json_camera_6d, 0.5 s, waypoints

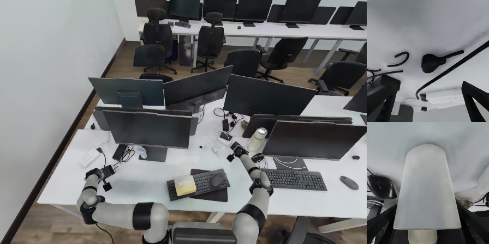R 440 219 1259, 46 22 86, -61 -62 49, 75. L -539 357 1119, -25 29 92, -84 41 -36, 85. Camera 1176, 3 -64 -77
{"right": {"position": [0.440, 0.219, 1.259], "rotation": [-0.641, 0.753, 0.149, -0.615, -0.620, 0.487], "gripper": 0.075}, "left": {"position": [-0.539, 0.357, 1.119], "rotation": [0.484, 0.863, -0.142, -0.837, 0.410, -0.362], "gripper": 0.085}}

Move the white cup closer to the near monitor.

{"right": {"position": [0.440, 0.221, 1.260], "rotation": [-0.642, 0.752, 0.148, -0.613, -0.621, 0.489], "gripper": 0.067}, "left": {"position": [-0.539, 0.357, 1.119], "rotation": [0.485, 0.863, -0.142, -0.837, 0.410, -0.362], "gripper": 0.086}}
